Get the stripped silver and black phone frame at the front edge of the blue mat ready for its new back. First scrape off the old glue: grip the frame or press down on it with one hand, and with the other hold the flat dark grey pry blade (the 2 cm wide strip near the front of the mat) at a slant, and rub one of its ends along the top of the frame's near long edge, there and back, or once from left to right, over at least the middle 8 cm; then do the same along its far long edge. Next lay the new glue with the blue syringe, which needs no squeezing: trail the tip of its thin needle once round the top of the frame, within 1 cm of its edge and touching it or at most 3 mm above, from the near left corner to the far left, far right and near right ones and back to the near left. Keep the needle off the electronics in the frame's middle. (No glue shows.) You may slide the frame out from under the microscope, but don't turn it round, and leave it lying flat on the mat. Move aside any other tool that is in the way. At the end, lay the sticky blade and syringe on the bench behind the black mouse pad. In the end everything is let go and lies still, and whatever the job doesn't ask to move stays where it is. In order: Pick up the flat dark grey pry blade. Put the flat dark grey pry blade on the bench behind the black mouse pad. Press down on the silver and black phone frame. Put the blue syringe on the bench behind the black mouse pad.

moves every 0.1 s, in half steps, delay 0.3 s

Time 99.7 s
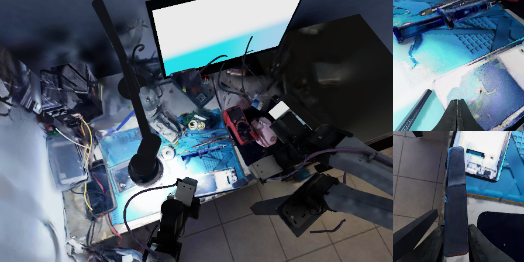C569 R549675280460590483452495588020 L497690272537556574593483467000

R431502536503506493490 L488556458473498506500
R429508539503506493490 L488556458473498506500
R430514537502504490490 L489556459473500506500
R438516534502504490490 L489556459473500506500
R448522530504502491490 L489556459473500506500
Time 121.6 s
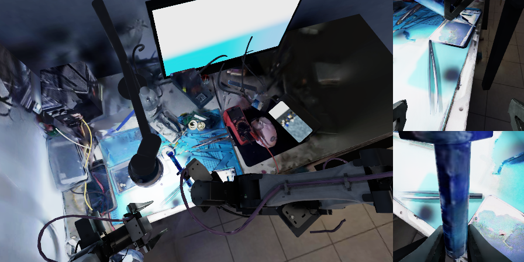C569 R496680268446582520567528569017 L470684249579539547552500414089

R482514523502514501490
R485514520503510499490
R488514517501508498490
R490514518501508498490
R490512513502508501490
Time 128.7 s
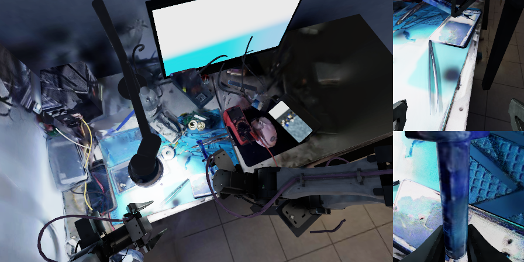C569 R514688277455585528580524555017 L470684249579539547552500414089

R446508473494492498490
R446508473496492498490
R446508473496492498490
R448508474496492498490
R468508478494494498490
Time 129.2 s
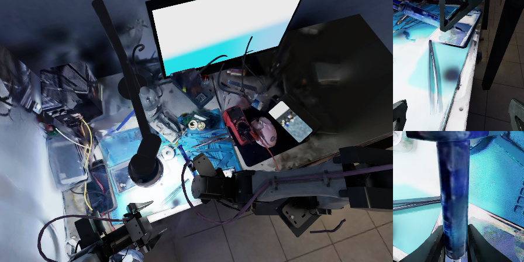C569 R500688274454585526577524560017 L470684249579539547552500414089

R500508489495498496490
R522504499496500494490
R524478499497500503490
R520450498497500512490
R519452497497500512490
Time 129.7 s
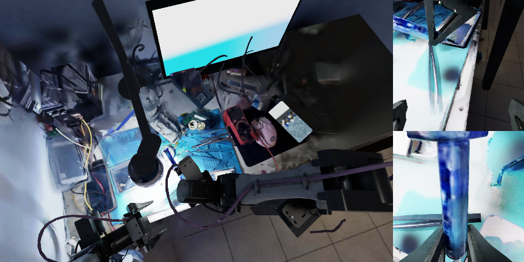C569 R491688272452584524575525562017 L470684249579539547552500414089

R512462497496500509490
R514488497
R517502496
R517504496
R517504496
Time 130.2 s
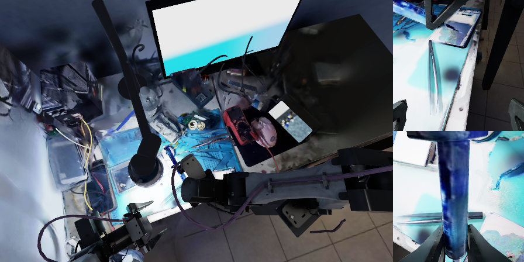C569 R491681272447581525573530562017 L470684249579539547552500414089

R514500497
R508496497
R503496497
hold
R503504499
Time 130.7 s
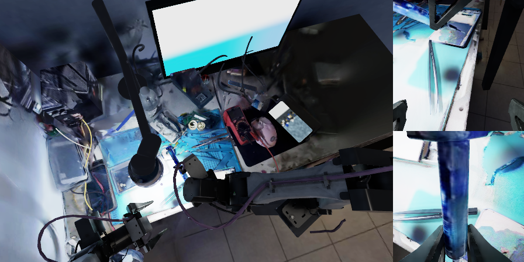C569 R493682272447582524573529561017 L470684249579539547552500414089

hold
hold
hold
hold
R523490518497502497490
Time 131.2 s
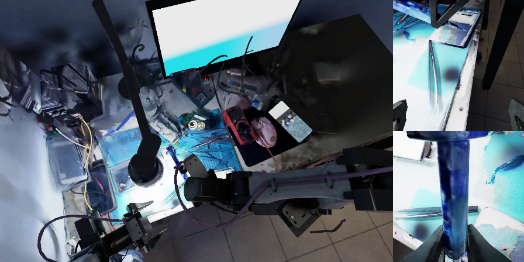C569 R493681271447582523573530561017 L470684249579539547552500414089

R543482538496506494490
R561472552496508490490
R547476537497502492490
R549482532497500488490
R559488534494498484490
R570486541493500482490
R556486532495498487490
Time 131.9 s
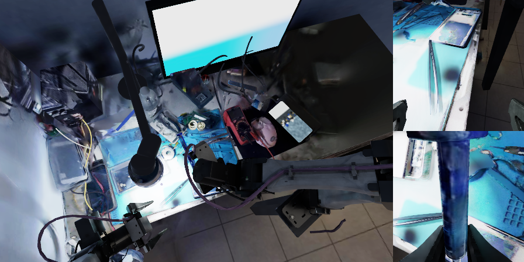C569 R501676281450583524578531554017 L470684249579539547552500414089

R553490529495496485490
R555492534494496484490
R561486546492498483490
R545482537494498489490
R536480539495496491490
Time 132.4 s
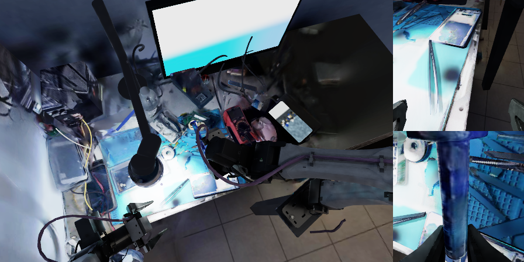C569 R511673289457587523582528549017 L470684249579539547552500414089

R532480546493496491490
R539482562494498489490
R527484549495496491490
R526494546494494489490
R529504549491494485490
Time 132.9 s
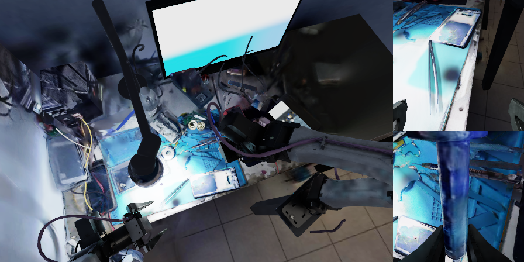C569 R522671300465591520587524543017 L470684249579539547552500414089

R535504565489498485490
R526502550492496488490
R525500548492496488490
R528500551492494488490
R533500566490498487490
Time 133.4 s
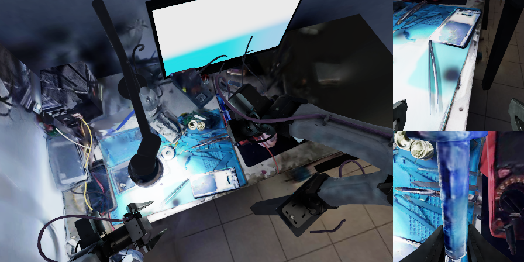C569 R531669315473594519592519535017 L470684249579539547552500414089

R527502553491498490490
R527504549490496487490
R531504550490496487490
R537504566488498486490
R532506553489498489490
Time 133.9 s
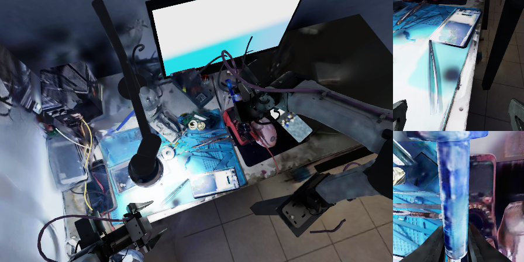C569 R538669326479596516594515531017 L470684249579539547552500414089

R532508548489498489490
R535510550488498486490
R541510563487500486490
R535512552488500486490
R537520546489498489490
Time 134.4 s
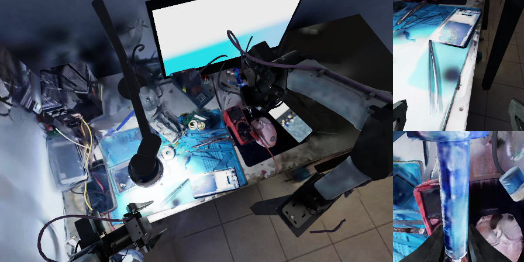C569 R544668338485598513596512527017 L470684249579539547552500414089

R542524544489496489490
R547528557489496489490
R540526550491496490490
R541528548491496490490
R541530548491496490490
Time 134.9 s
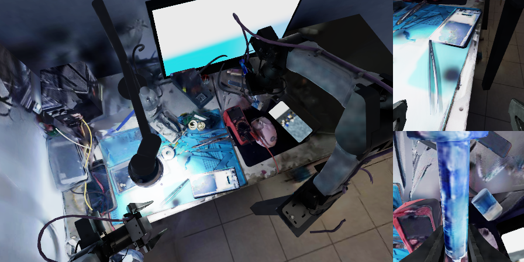C569 R552670351489599509597509522017 L470684249579539547552500414089

R547534559491496490490
R541534546491496490490
R544536545491496490490
R544534545489496489490
R547538557489496489490
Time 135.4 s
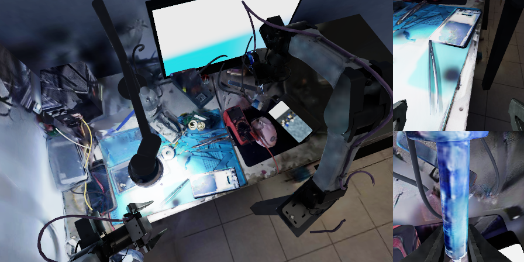C569 R561674364492599509598506519017 L470684249579539547552500414089

R538536542489496491490
R534558523489496491490
R524578506488496493490
R514578504490494493490
R506576501492494494490
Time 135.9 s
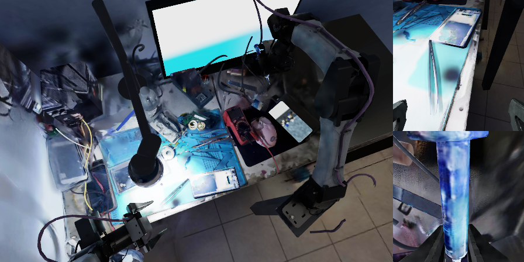C569 R568678374495600508598503517017 L470684249579539547552500414089

R503568497493494495490
R503554497495494496490
R501548498495494496490
R501542498494496498490
R502542494493496497490
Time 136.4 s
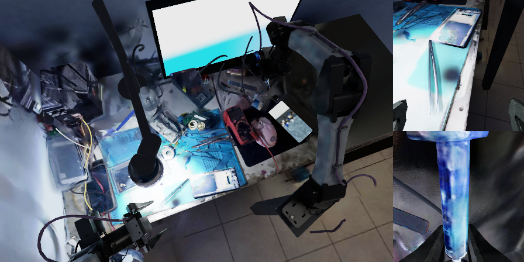C569 R570687374497600504598502517017 L470684249579539547552500414089

R501538492491496496490
R502536490491496496490
R502534490491496496517
R502532490493496497517
R501526492493496497514
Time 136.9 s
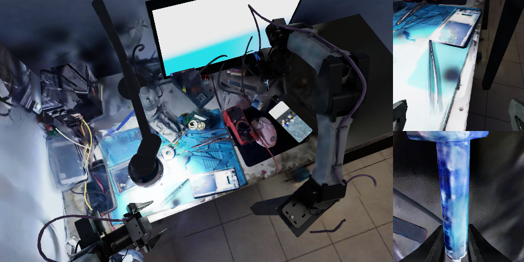C569 R570689375497600505598502518017 L470684249579539547552500414089

R502516494
R501506498
hold
R498482504
R498466504
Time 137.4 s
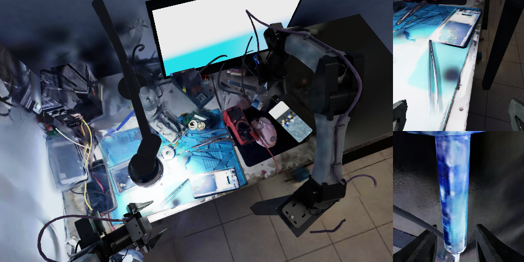C569 R570693374498600502598501519033 L470684249579539547552500414089

R499442502
R501422498
R498404475508498501517
R494394452516496504517
R494382428525496506529
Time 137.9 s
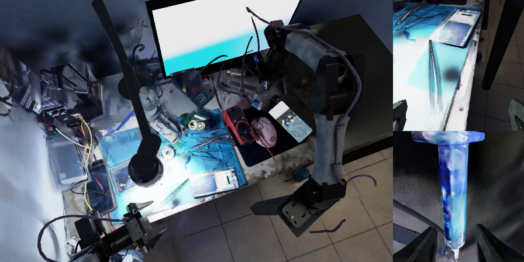C569 R570689375498600503598501519033 L470684249579539547552500414089

R485368433537494509521
R478370439545492511531
R476380444547492511521
R481420468535496509511
R485450494524498506500
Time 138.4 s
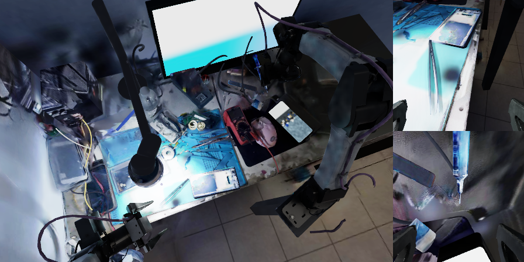C569 R571672360497599512598501522079 L470684249579539547552500414089

R490476513516500504500
R494490508509502504500
R496492505507502503500
R497492503506502502500
R497488501
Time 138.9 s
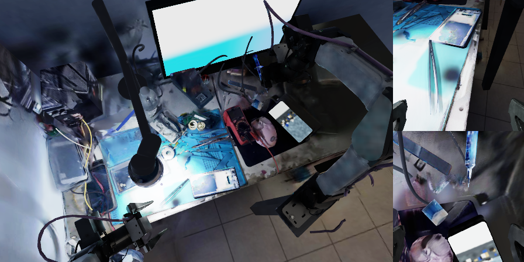C569 R569663356493597524597500525089 L470684249579539547552500414089

R497486501
R497488501
R498488499
R498492499
hold
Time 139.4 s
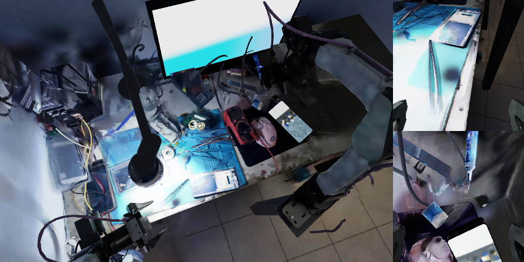C569 R568662356493596526597501525089 L470684249579539547552500414089

hold
hold
hold
hold
hold
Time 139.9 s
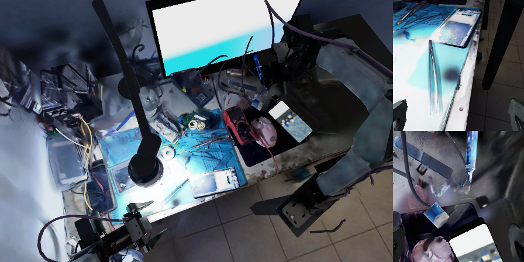C569 R568661356493596527597501524089 L470684249579539547552500414089

hold
hold
hold
hold
hold
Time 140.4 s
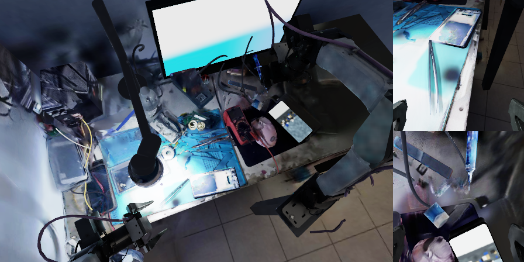C569 R568661356493596527597501524089 L470684249579539547552500414089

hold
hold
hold
hold
hold
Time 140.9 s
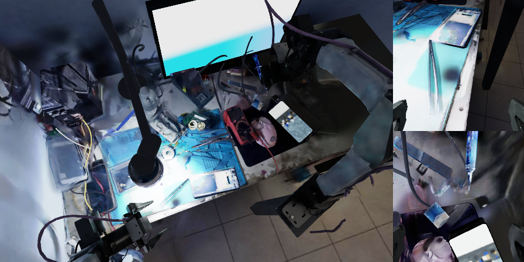C569 R568661356493596527597501524089 L470684249579539547552500414089

done
